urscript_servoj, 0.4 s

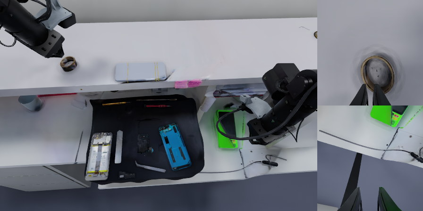R joints -1 84 58 -64 0 -20, 238 -315 101, 0 0 -100, 33 -95 0, 19. L joints -7 116 124 -73 0 28, 471 251 245, 42 -6 -90, -53 -82 -20, 9. Camera 55 -1 570, 56 -6 -83, -6 -100 3
servoj([-0.0164, 1.4685, 1.0139, -1.1238, 0.0009, -0.3496]) # right
rq_move(205) # right
servoj([-0.1242, 2.0262, 2.1669, -1.2674, 0.0002, 0.4928]) # left
rq_move(232) # left

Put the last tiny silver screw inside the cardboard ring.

rq_move(208) # right
servoj([-0.1778, 1.7751, 1.8512, -1.2979, -0.0269, 0.3123]) # left
rq_move(234) # left
